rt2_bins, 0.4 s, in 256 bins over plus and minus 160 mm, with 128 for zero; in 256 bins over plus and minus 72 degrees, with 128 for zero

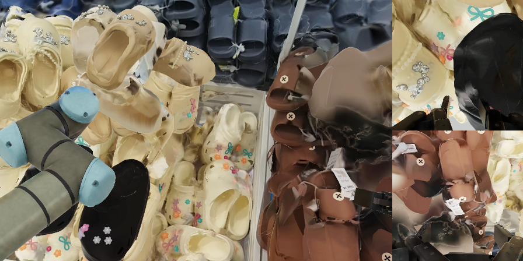R 373 -366 1354, 46 2 -89, 2 100 3, 88. L 417 405 1143, -8 55 -83, -43 -77 -47, 44. Camera 94 -72 1952, 51 10 -85, 20 -98 0

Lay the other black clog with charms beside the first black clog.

0 128 128 128 128 128 128 0 114 110 193 128 128 128 129
